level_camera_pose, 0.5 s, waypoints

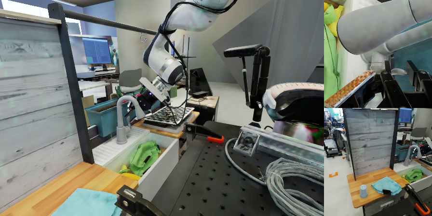R -149 271 678, -70 66 -28, -72 -60 35, 26. Camera 373, 0 31 95, 100 0 0
R463568420430566472428440535026

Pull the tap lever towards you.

R462569421430567474429439535026
